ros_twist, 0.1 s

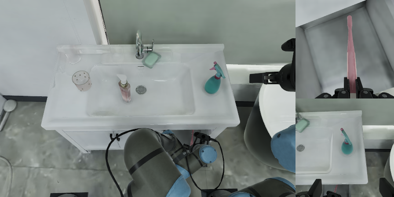R 378 -389 431, 51 1 -86, 0 -100 -2, 87. L 306 -273 -197, 31 -1 -95, -33 -94 -10, 11. Camera 36 0 972, 46 -2 -89, -2 -100 1

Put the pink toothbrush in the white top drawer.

right_twist: {linear: {x: 0.000, y: 0.000, z: 0.000}, angular: {x: 0.00, y: 0.00, z: 0.00}}
right_gripper: {position: 0.088}
left_twist: {linear: {x: 0.057, y: -0.005, z: -0.279}, angular: {x: -0.28, y: -0.60, z: 0.42}}
left_gripper: {position: 0.000}
